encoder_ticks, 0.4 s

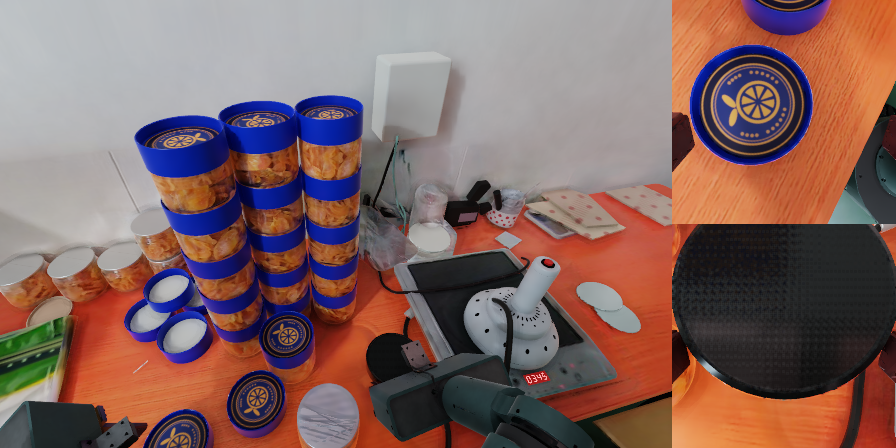R joints 155 -109 40 102 -6 -108 -148, 618 -106 97, 52 18 -83, 33 -94 0, 86. L joints -122 -94 139 -156 4 127 1, 515 247 92, 32 -39 -86, -73 -68 4, 86. Base. Camera 388 -1 596, 77 0 -64, 0 -100 0
3817,809,2502,3208,1976,822,363,86,661,980,3632,276,2088,3490,2062,86,0,0,2048

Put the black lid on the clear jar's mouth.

3849,777,2520,3240,2086,797,263,75,845,1001,3428,256,1863,3144,2310,86,0,0,2049
